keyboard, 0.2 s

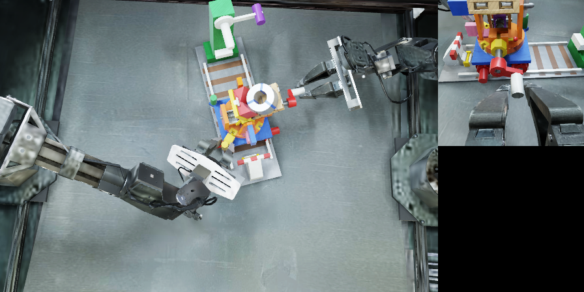R 182 857 340, -90 37 -21, -23 -1 97, 14. L 17 862 222, 38 68 63, 86 -1 -51, 15. Camera 948, 1 97 25, 100 -1 0

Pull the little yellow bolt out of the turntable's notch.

R> d2 f5 s9 x5 L> x1
